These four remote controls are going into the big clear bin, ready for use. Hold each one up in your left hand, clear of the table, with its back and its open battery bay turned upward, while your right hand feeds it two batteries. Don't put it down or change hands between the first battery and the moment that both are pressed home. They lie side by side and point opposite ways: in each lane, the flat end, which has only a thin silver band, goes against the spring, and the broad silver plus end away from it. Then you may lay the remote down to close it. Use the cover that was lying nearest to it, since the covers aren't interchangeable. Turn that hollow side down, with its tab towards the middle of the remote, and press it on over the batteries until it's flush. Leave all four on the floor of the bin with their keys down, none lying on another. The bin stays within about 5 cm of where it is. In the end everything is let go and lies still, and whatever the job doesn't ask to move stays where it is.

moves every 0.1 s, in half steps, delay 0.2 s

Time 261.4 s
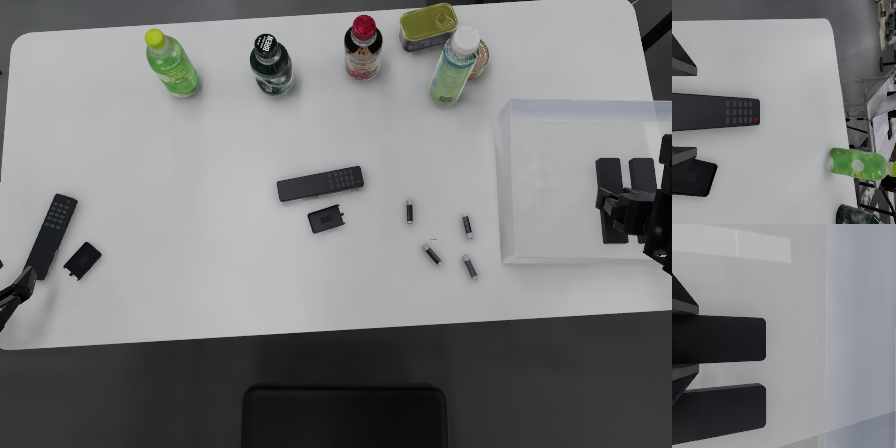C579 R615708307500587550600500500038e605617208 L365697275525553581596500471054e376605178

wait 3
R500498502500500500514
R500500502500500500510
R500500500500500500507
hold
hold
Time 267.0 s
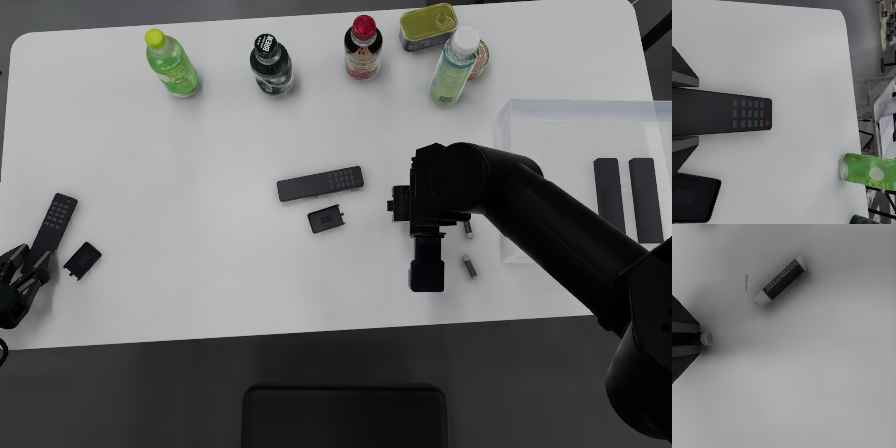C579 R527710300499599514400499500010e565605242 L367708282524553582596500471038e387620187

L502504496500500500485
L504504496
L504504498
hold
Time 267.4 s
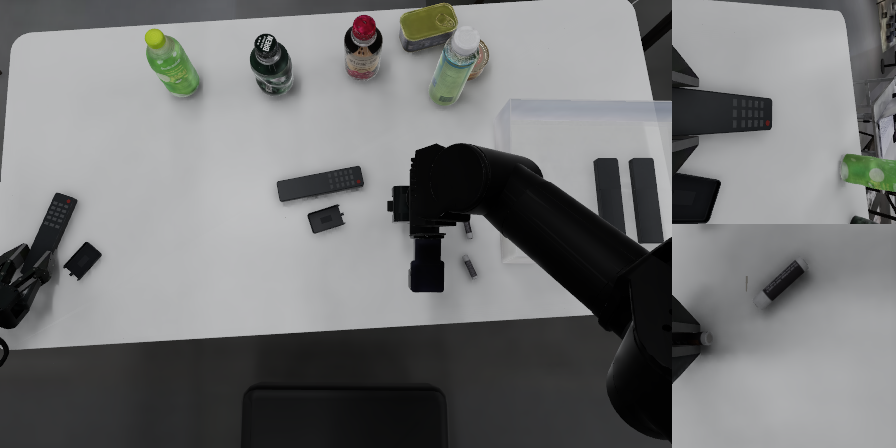C579 R527710300500599514400500500010e565605242 L367708282524552582596500472038e386619187

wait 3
L504464498
L508426498
L524402497507512510490
L546404494513520519490
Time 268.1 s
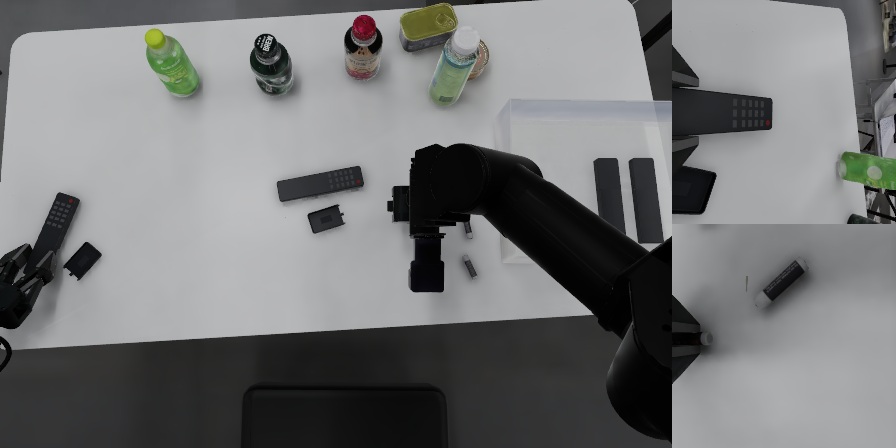C579 R527710300500599514400500500010e565605242 L369702282524553581596499472038e382613184

L581422492524534533490
L601436489534546548490
L609444492539548550490
L602440497545548552490
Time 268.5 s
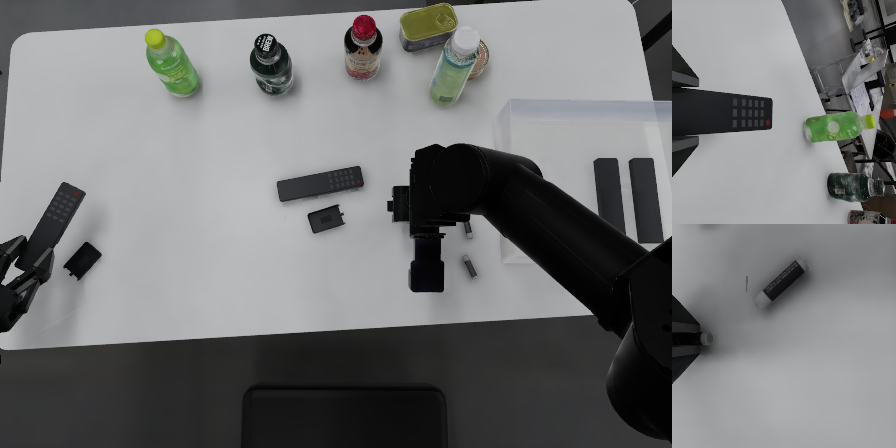C579 R527710300500599514400500500010e565605242 L382688281530547583587524456038e373600179

L598440499551546555490
L596438503555544555490
L594440503555542553490
L592438505559540553490
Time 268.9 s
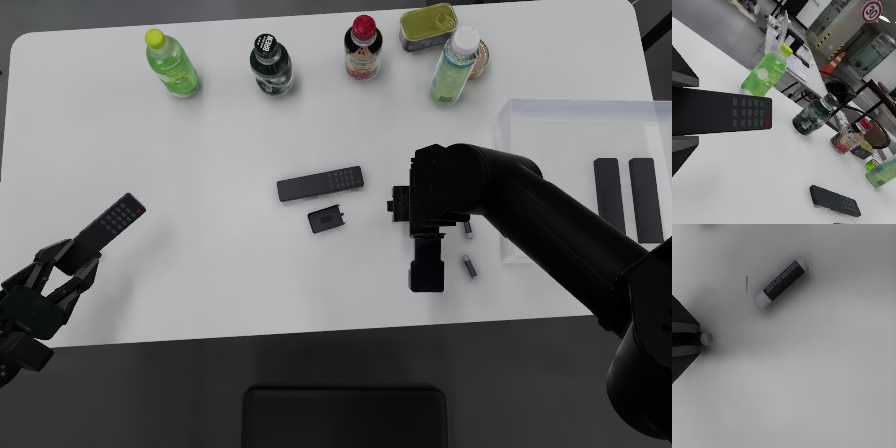C579 R527710300500599514400500500010e566605242 L404678278543534584548570448038e372596180

R500466498 L592442505563536551490
R500430498500502500491 L596446501564532549490
R496390508496522504491 L600456499566528547490
R494372508492538504491 L606464494568528546490
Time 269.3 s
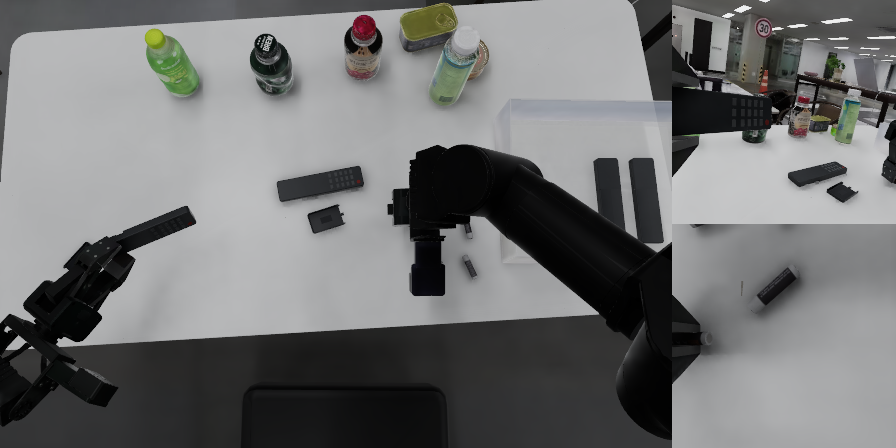C579 R528707298501599513400502500010e569604242 L423669278556518581499598479038e371595180

R490366507492550506491 L610476494568524544490e533572486
R488366503490556507491 L610480496572520542490e543586488
R480368495487558509491e543496484 L610486494574512538490
R472370493489560511491e533498486 L614490494574512538490
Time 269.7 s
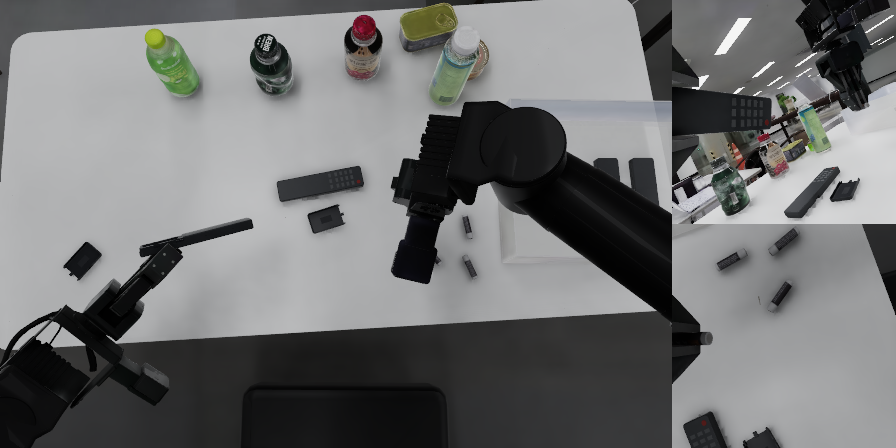C579 R527679298503600503406502535010e581599241 L447662276570498572461583540038e378607179

R440398469489558515491 L624484496574508534490
R420418452489556513491 L626482503576504532490
R403448439491544512491 L622486500567502524490
R397466439495532510491 L608490504555498519490
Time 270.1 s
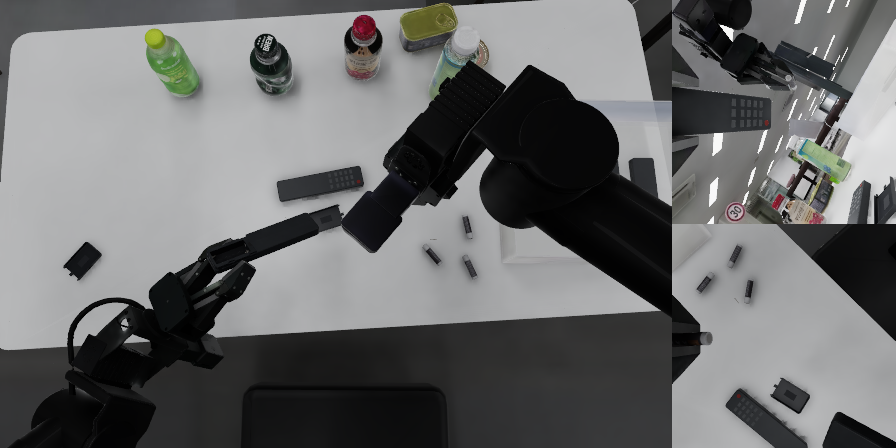C579 R518658293496600495432501573010e584599239 L473660273578481560447533578038e392625181

R413480445496516506491e463496516 L582494504537498512490
R430482454e469482520 L558494507526498505490
R467486482 L528496507514498503490
R486492495 L506496508
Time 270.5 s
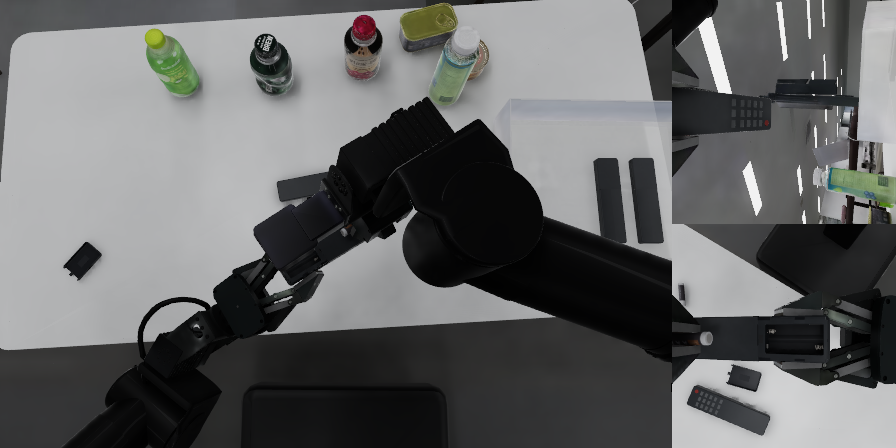C579 R502654283490599492444501583010e579600241 L489660272580473554445504584038e405635185

R500496502 L496496508
R500494502 L496496508
R498494502 L498498506
R498496502
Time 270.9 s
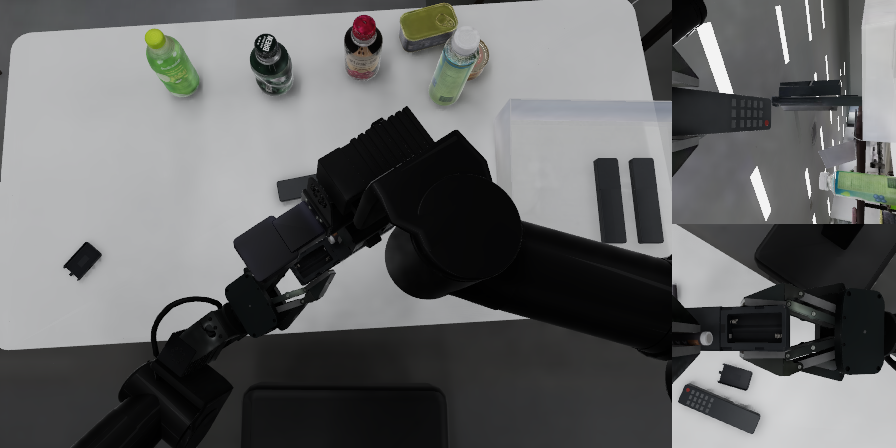C579 R499653281491599493443501582010e577599242 L492659273580471553445501583038e409637186

hold
hold
R481494487
R461490474
R454490468
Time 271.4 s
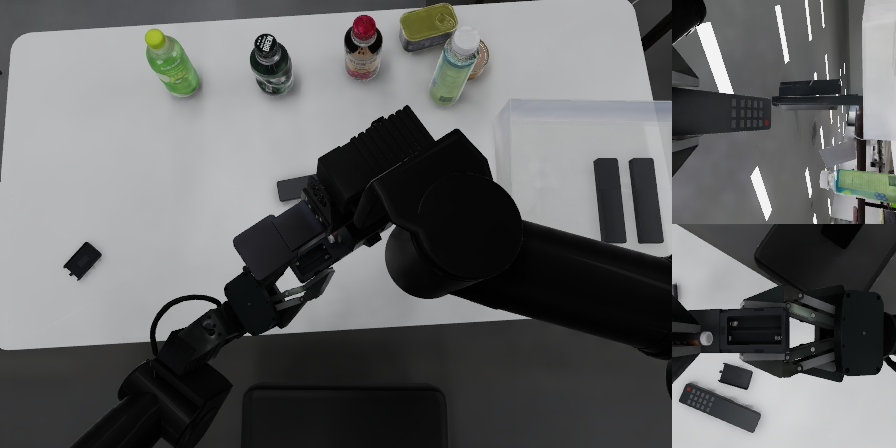C579 R498652281490599493444500583010e577599242 L492659273580471553445500583038e409636187

R460494470e473478517
R473504479e481474515
R485508489504498496491
R492514494
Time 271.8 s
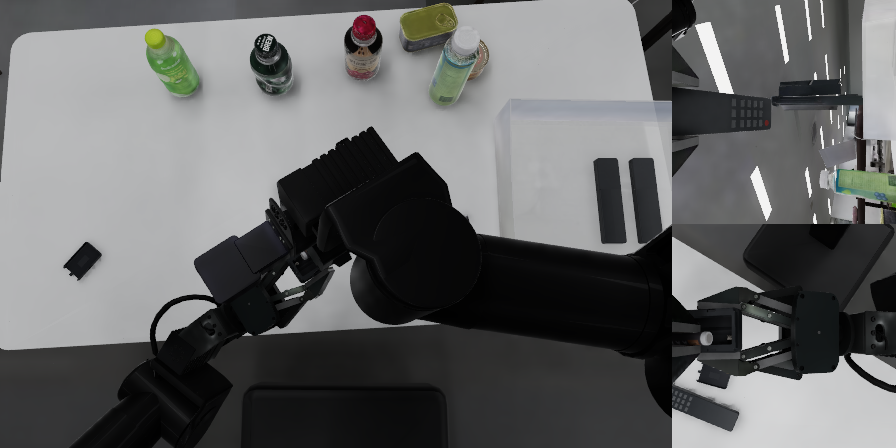C579 R490651275489599492444500583010e572598244 L492659273580471553444500583038e409636187

R492516494
R498512498
R500508496e500494502
R500504498e502492502
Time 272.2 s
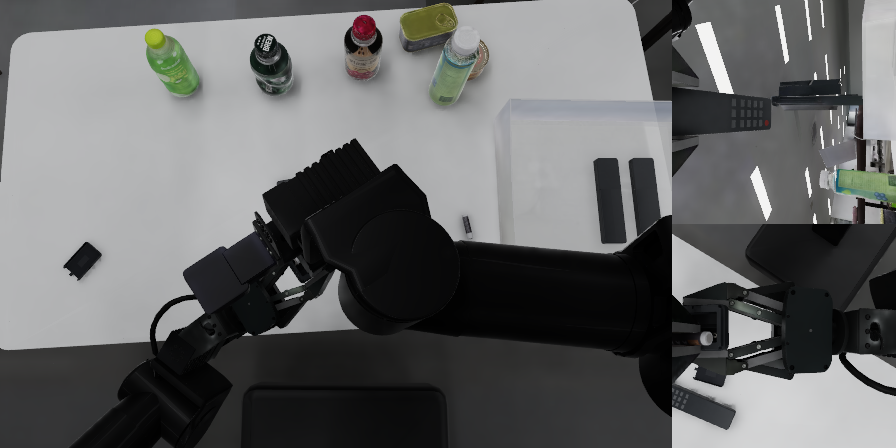C579 R488653274491599494443500582010e570596245 L492659273580471553445500583038e409636187

hold
R502500498500500500514
R502500498500500500508
R506490500489500513505
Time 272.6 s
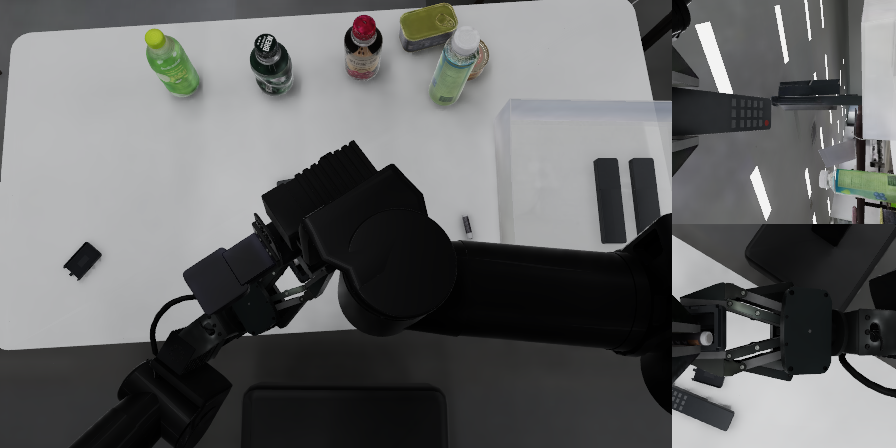C579 R488653274491599494443500582011e571596245 L492659273580471553445501583038e409636187

R508478502481500527500
R510482507489504517483e533502490
R504494500498502506483e512492501
R498506494500500500492
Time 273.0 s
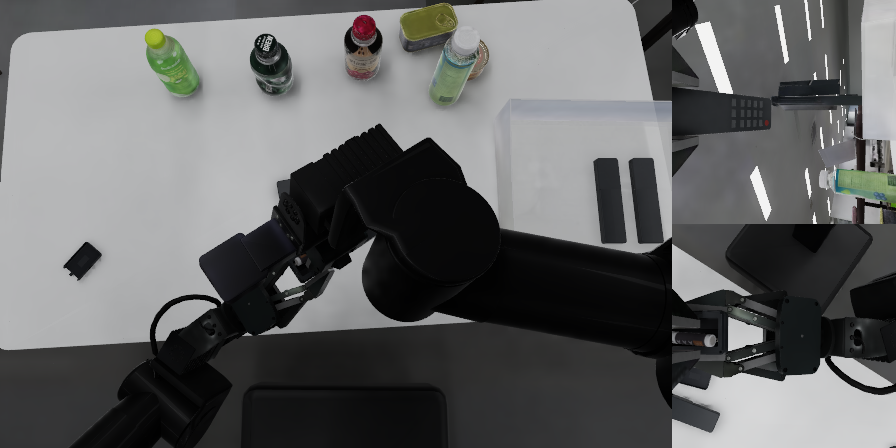C579 R489651274481597486443500582013e574597244 L492659273580471553445501583038e409636187

R500516496
R500520498
R500522498
R500516498
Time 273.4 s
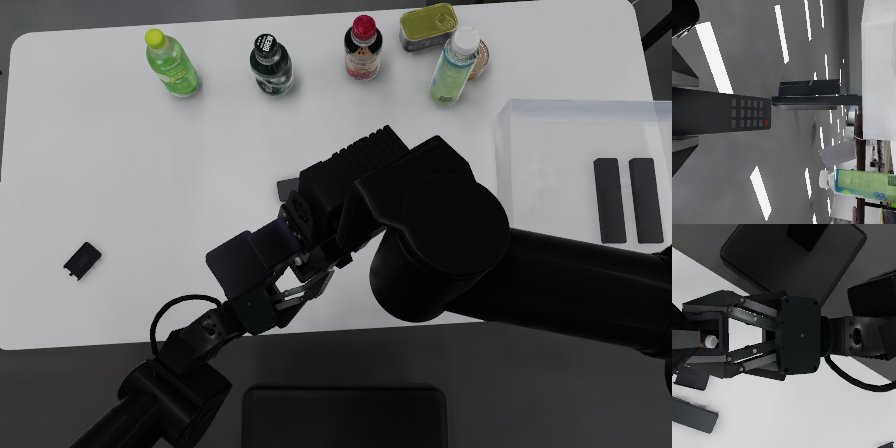C579 R489652274479597486444500583000e576597243 L492659273580471553445501583038e409636187

R500514498
R500510498
R500508498
R498504498
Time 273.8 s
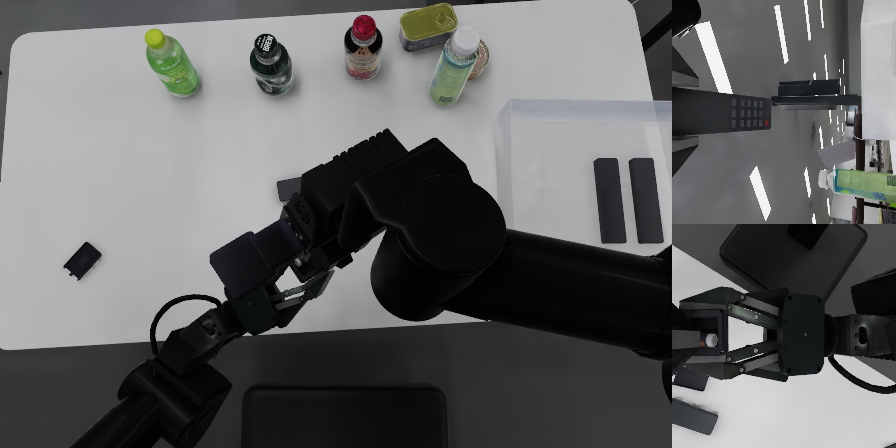C579 R489654274479597486444500583000e576598243 L492659273580471553445501583038e409636187

R498502498
R498502496
R498502496
R498502496
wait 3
R525482511
R553462523
R592472549502498500500
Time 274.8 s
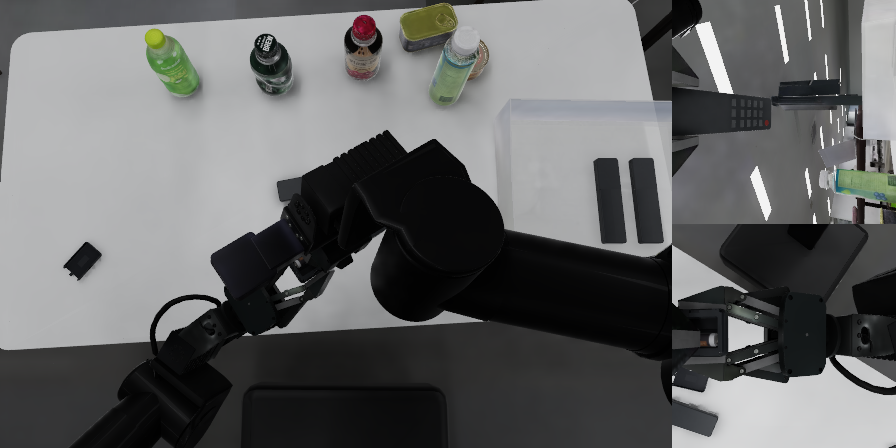C579 R490655273480597485443501582000e577598242 L492659273580471553445501583038e409636187

R613494558504494500500
R627514559504476492514
R627516557505456488507
R625528557507446486506
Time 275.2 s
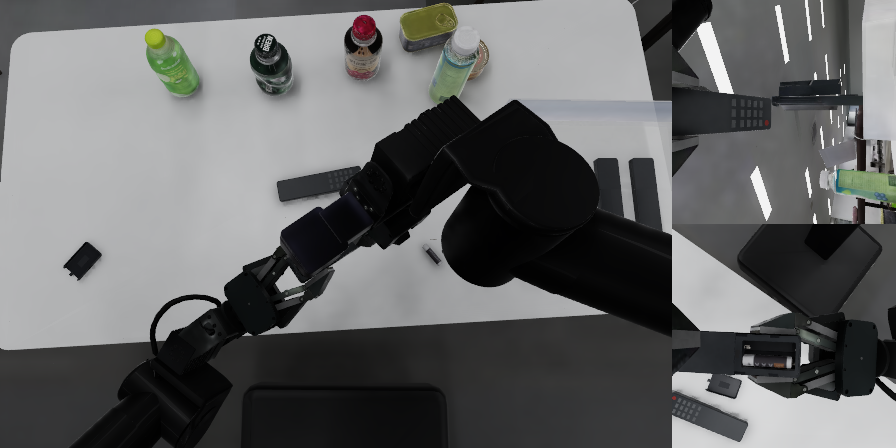C579 R507653280481597484436500577001e587594240 L492659273580471553445501583038e409636187

R625536557511440485500
R608562542513436485508
R590584533513434487507
R569602518513434489510
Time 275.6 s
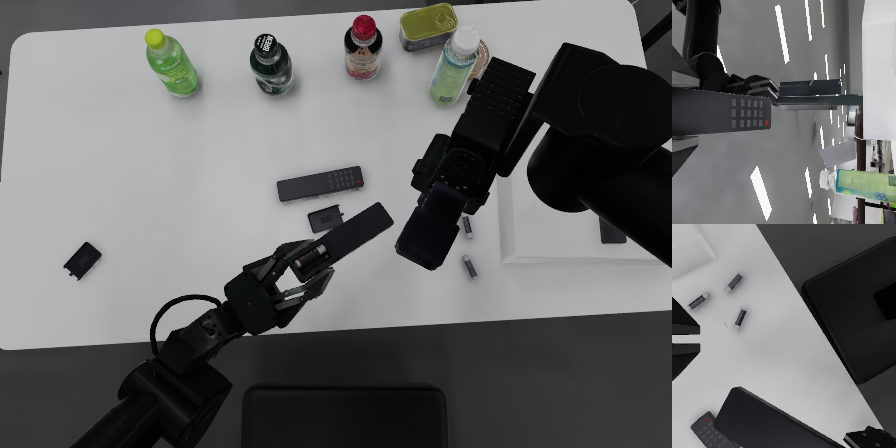C579 R531661290498599485409504541009e590591239 L492659273580471553445501583038e409636187

R558608511513438491507
R548608502510450495506
R546604500508458496500
R538586498504478496500
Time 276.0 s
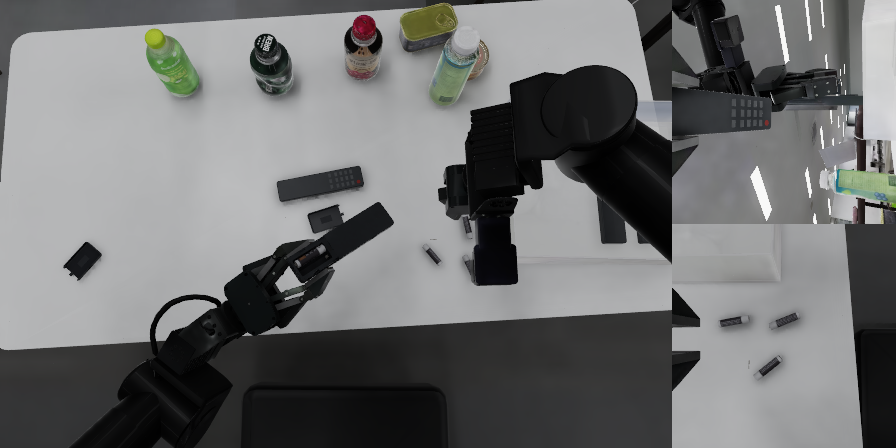C579 R545683293509600498401508495019e583594242 L492659273580471553445501583038e409636187

R528568499
R516536503
R508508502
R502496506
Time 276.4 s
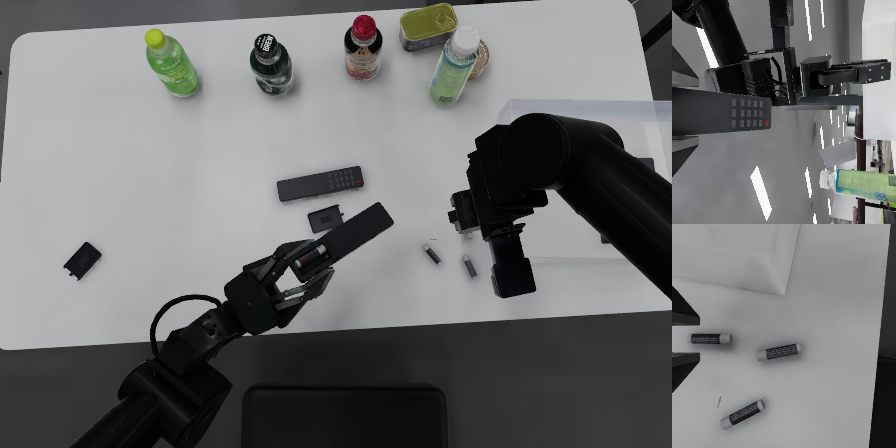C579 R552700292510599502402510480021e579598242 L492659273580471553445501583038e409636187

R502496506
R502496506
R502496506
R502496506
R502496504
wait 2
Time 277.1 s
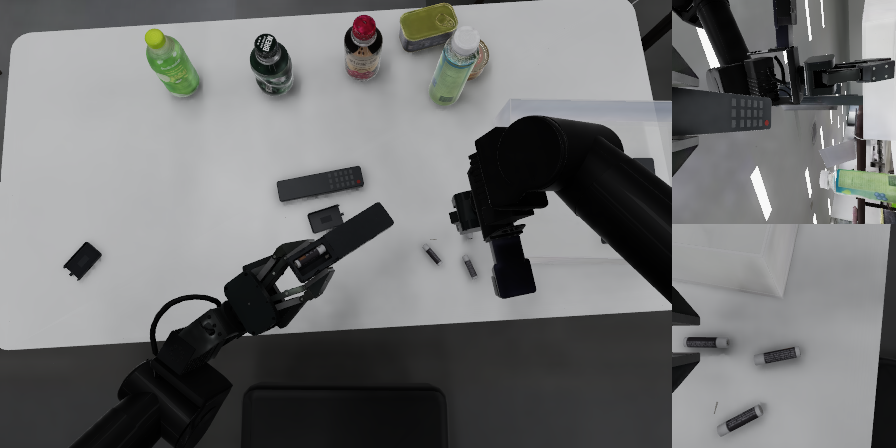C579 R552700293511599502402511481021e578599242 L492659273580471553445501583038e409636187

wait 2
R500524500
R500546500
R498550492
R500540492
R500530494
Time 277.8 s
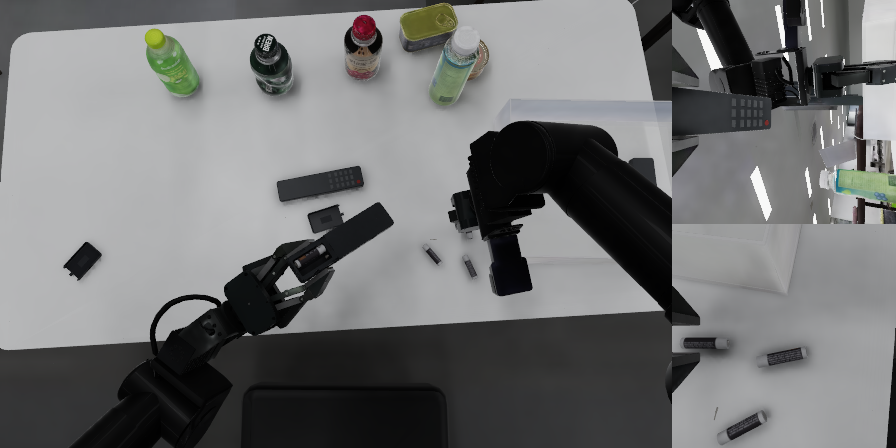C579 R553705294510599503402510482021e575600242 L492659273580471553445501583038e409636187

R498524494
R498514494498500500493
R498506496498500500492
R498504496498500500495
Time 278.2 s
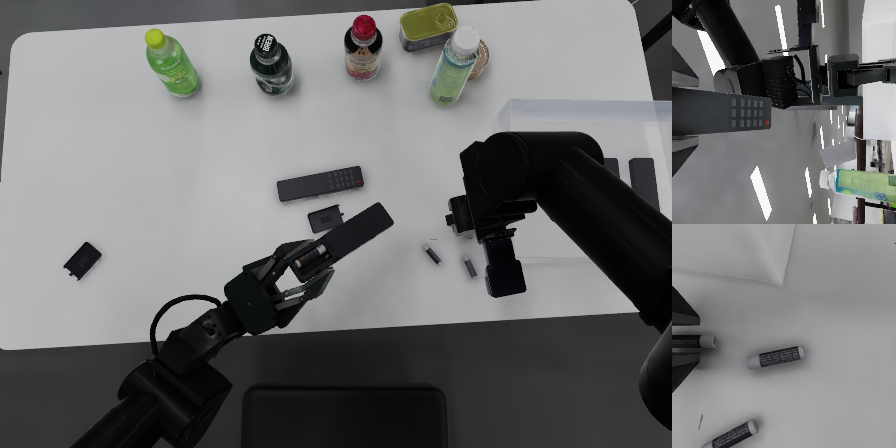C579 R553710294510599502402511482020e571602242 L492659273580471553445501583038e409636187

R496504494
R498504494
R498504494
R498502494
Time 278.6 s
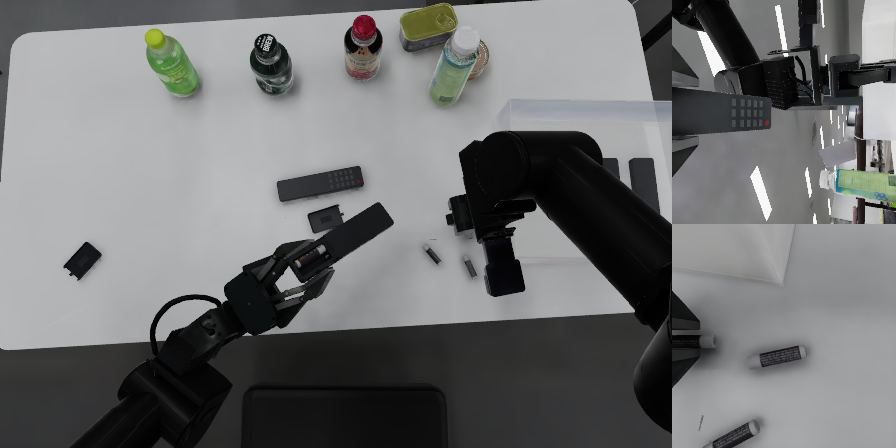C579 R553710294510599502402511482015e570603242 L492659273580471553445501583038e409636187

R498502496500500500486
R500502498500500500486
R502500500500500500491
R502500500500500500491
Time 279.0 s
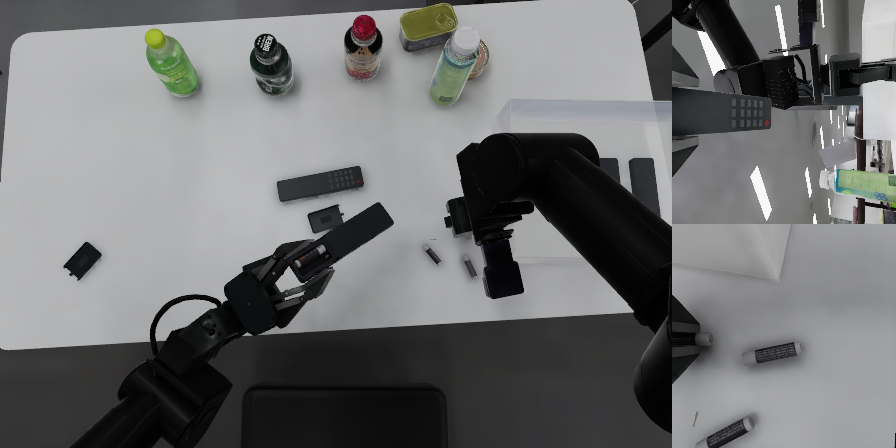C579 R552710293510599502402510481010e570603242 L492659273580471553445501583038e409636187

R502500500500500500491
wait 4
R500466500
R498430502
R485394511498518502491
R471378511496534504491
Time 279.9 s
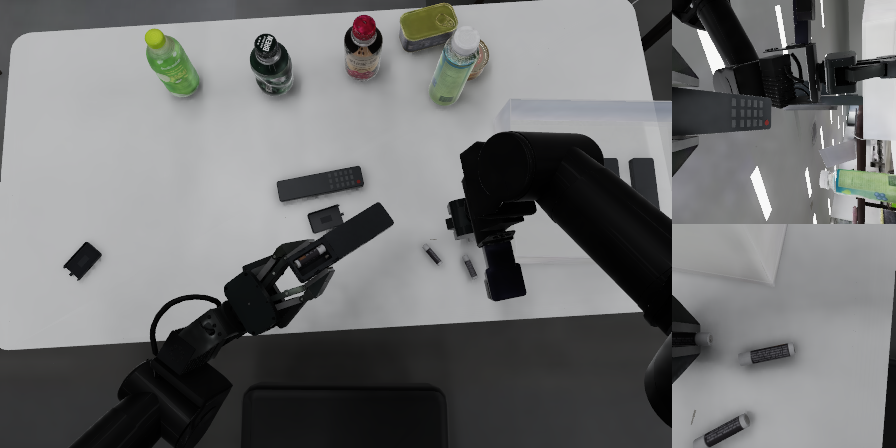C579 R553706292511599501402511482010e574601242 L492659273580471553445501583038e409636187

R461374512494546508491
R459378512492554508491
R453380510491560510491
R448380505491562512491e543492482
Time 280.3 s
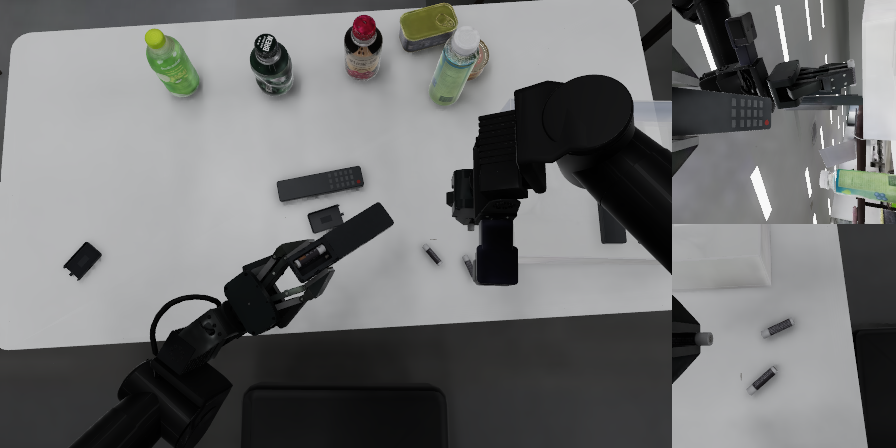C579 R547683292508599492401509509010e584596241 L492659273580471553445501583038e409636187

R430396490491562514491e535498482
R407416475491562516491
R394446458493554514491
R384466452495550514491
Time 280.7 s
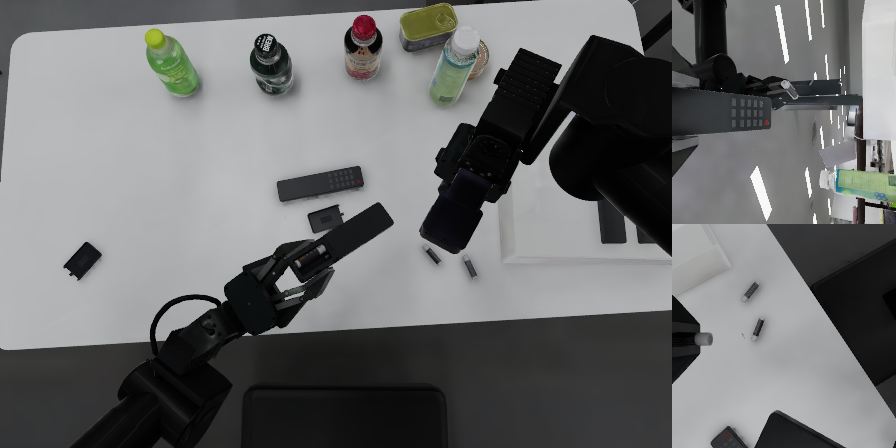C579 R534661292495599484416504554010e591594238 L492659273580471553445501583038e409636187

R387480448495540512491
R387482448497528510491
R406484457500514506491
R422486464
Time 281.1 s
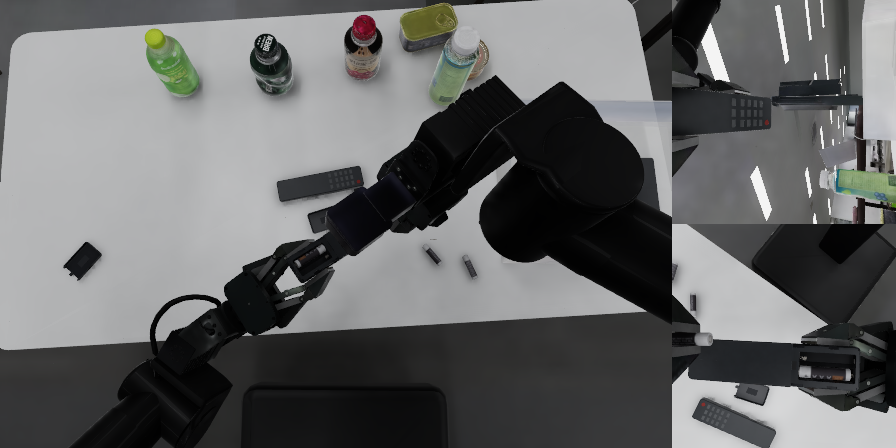C579 R513654284482597485441501581010e590597237 L492659273580471553445501583038e409636187

R457494482e477492515
R484498491e494488508
R502496504
R500496502
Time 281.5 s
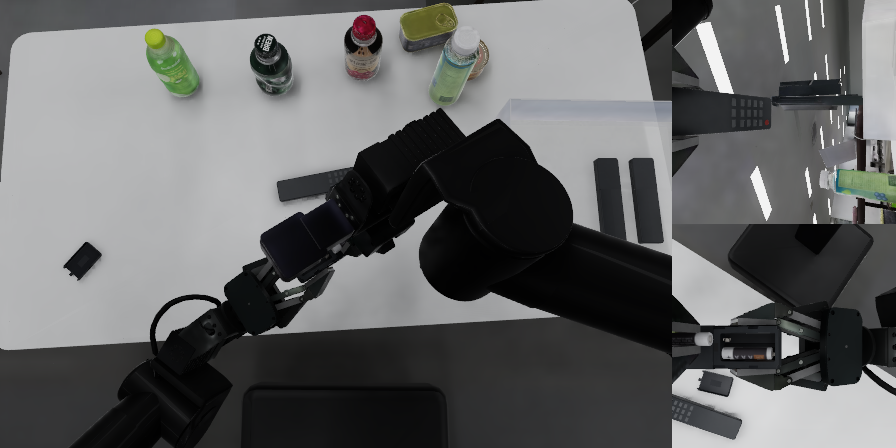C579 R500653278479597486443500582010e584599240 L492659273580471553445501583038e409636187

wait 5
R481496487
R463492474
R456492470
R459494472
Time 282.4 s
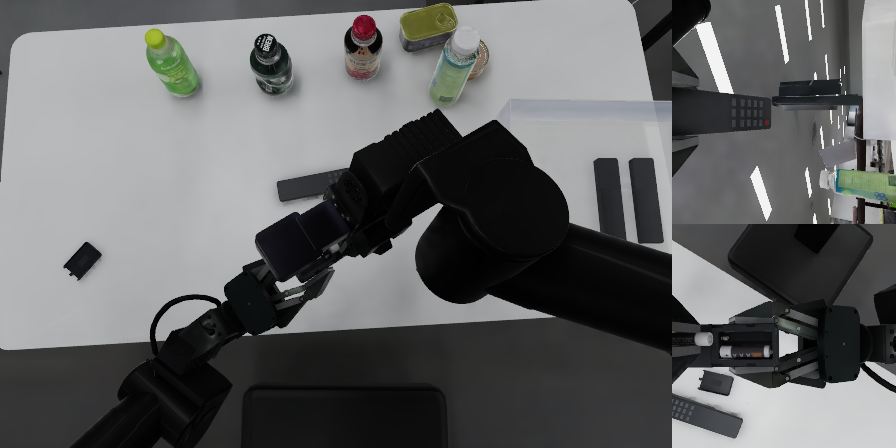C579 R497652276479597486444500583010e582598241 L492659273580471553445501583038e409636187

R471504480
R479512487
R490516491
R494516494e496496502
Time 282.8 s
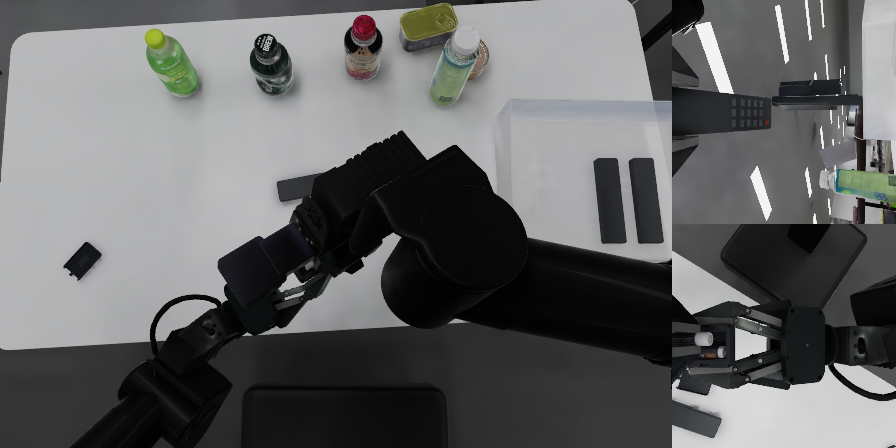C579 R491651272479597486444500583010e578599242 L492659273580471553445501583038e409636187

R498510496e498494504
hold
hold
hold
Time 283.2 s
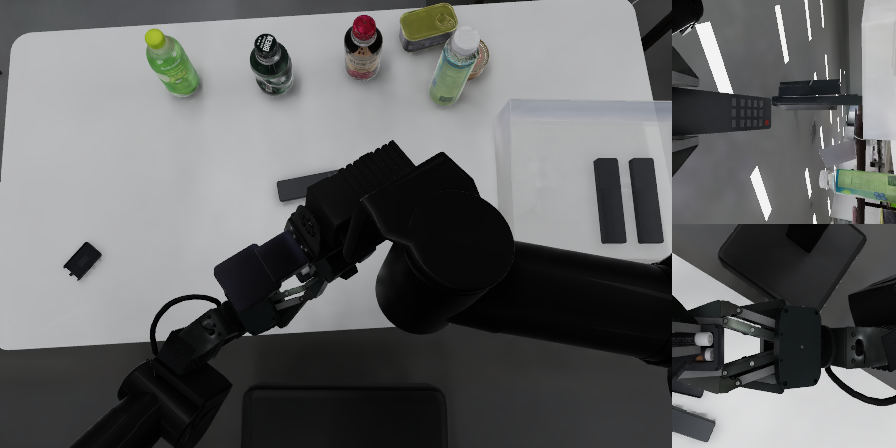C579 R490654271479597486443500582010e577599242 L492659273580471553445501583038e409636187

R502500502500500500514
R502498502500500500508
R504486504500500498505
R506474506
R502480508500500500482
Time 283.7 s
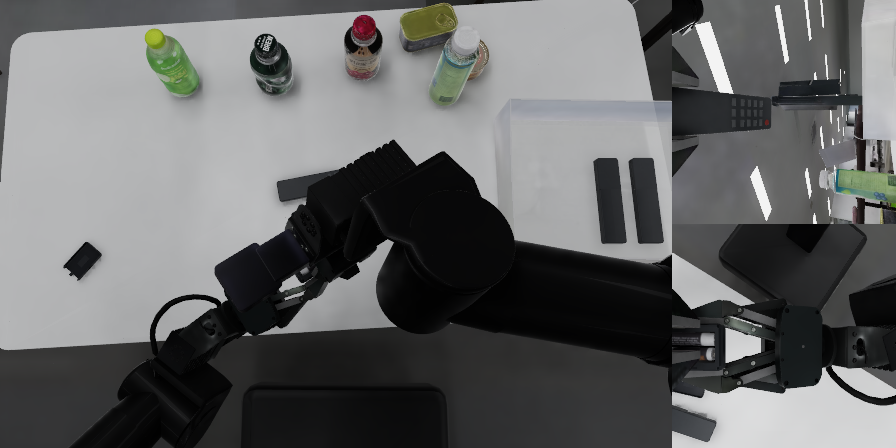C579 R490653271479597486444500583018e578599242 L492659273580471553445501583038e409636187

R500492508500500502483
R498506502500500500492
R494514498
R490520493
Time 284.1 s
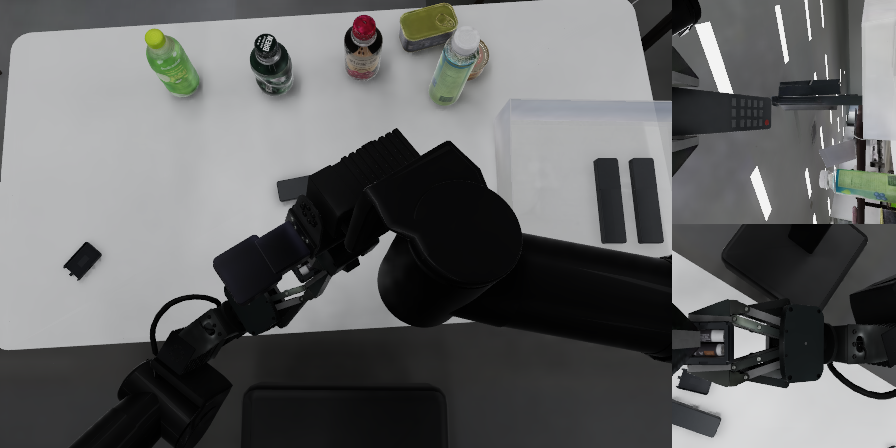C579 R491651273480597486444500583000e577597243 L492659273580471553445501583038e409636187

R489518489
R490514491
R490512491
R494508492
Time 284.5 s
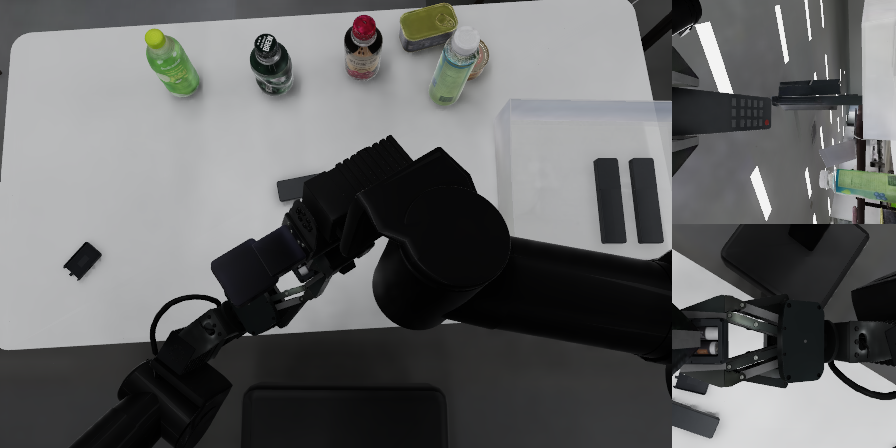C579 R490653272480597487444500583000e577598243 L492659273580471553444501583038e409636187

R496504494
R496502496
R496502496
R496502496
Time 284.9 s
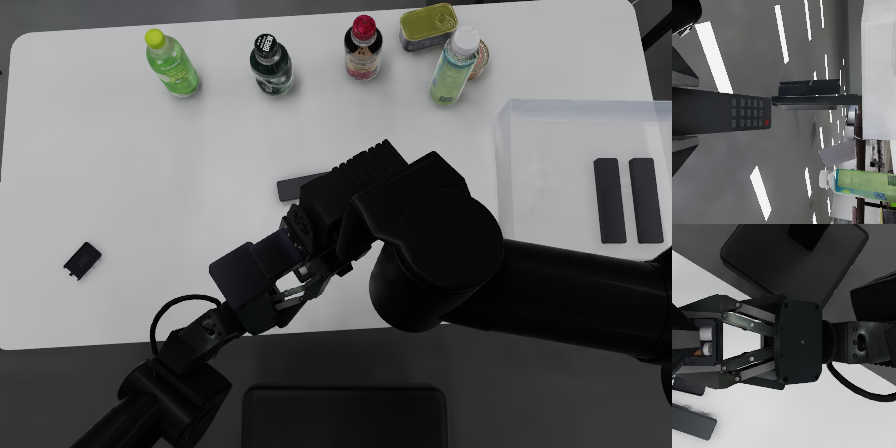C579 R489654272480597486444500583000e576599242 L492659273580471553444501583038e409636187

R498502496
R498502498
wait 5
R508486508500500502514
R519470517500500502510
R534476530500500500528
R540488538502500500522 L498504500
R546502538502502498535 L498504500
R546508534502504500524
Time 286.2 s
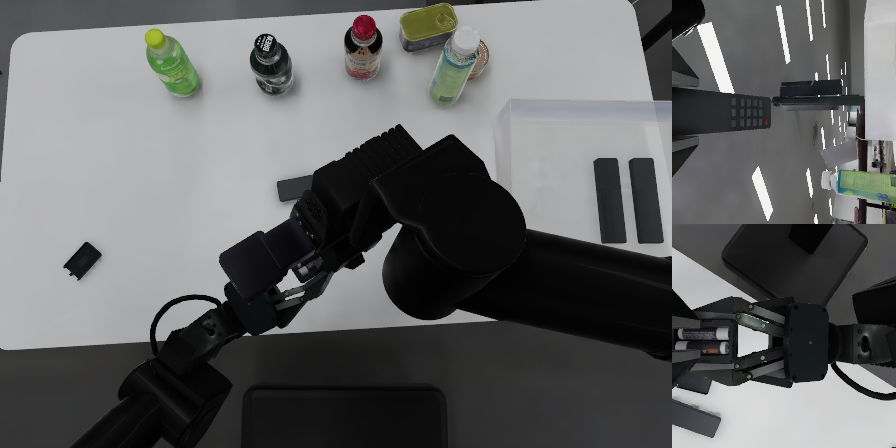C579 R492652274479597485442500582022e579597242 L492659273579470553445500583038e409636187

R531522524500502500516
R515536513500502500506
R504534504
R500528498
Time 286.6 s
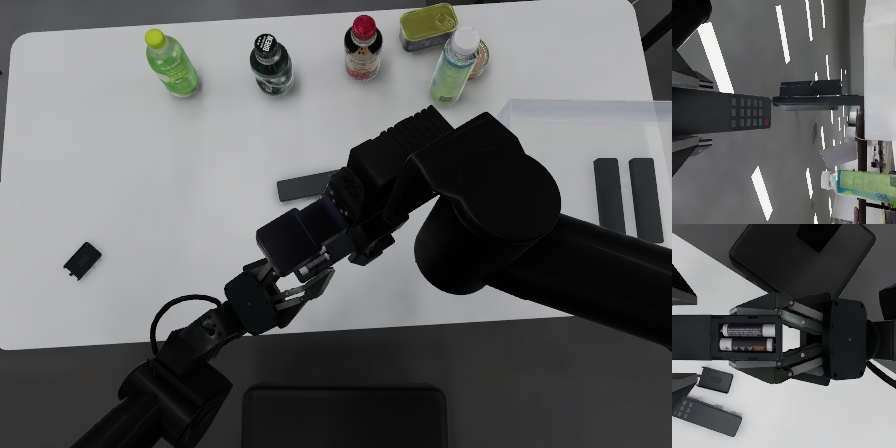C579 R499655279479597486443500582052e582598241 L492659273580471553445500583038e409636187

R498514500500500500466
R500504502500500498466
R502498504502500500478
R502496504502500500483
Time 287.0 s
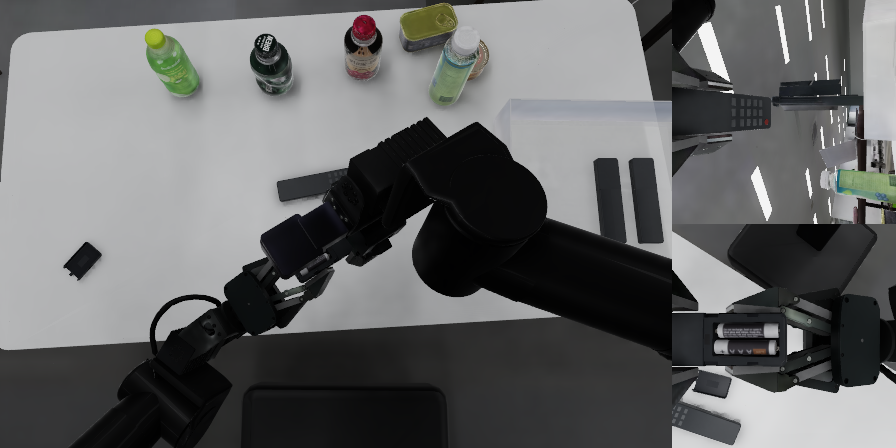C579 R499660279479597485443501583040e582600240 L492659273580471553445500583038e409636187

R502496504502500500483
R504496504502500500483
R502496504
R502496504
R502498504
R502498502
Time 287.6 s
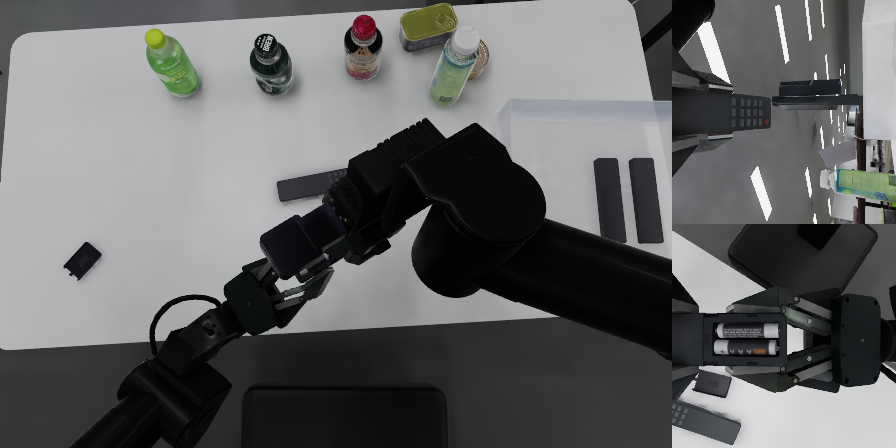C579 R499660279479597486443500582038e582600240 L491659273579471553444500583038e409636186

R502498502
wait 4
L500502500500500500519
L500502500500500500519
L500500500500500500515
R498502496 L502496500500500500505
R498502496 L502496500
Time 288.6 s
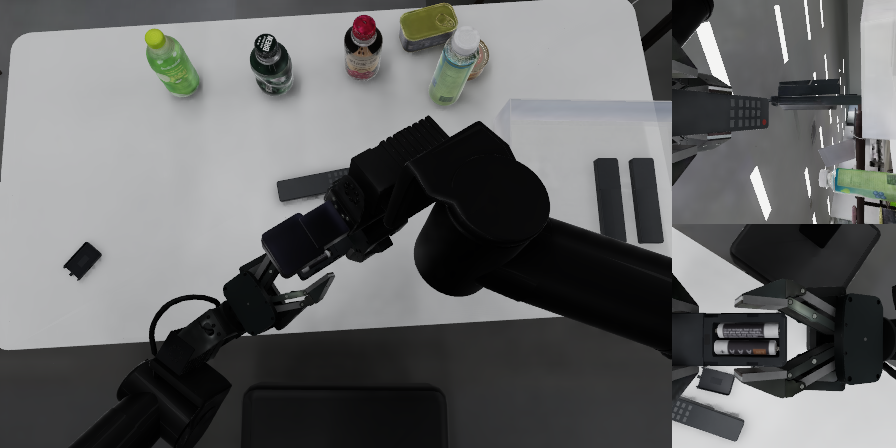C579 R499660280479597487444499583038e582599240 L491660273580471553444500583053e409636186

R498502498
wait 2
R498502496 L469498482496500500500
R498502498 L438496463492502498500
R506520492500476498490 L416504462468506490500
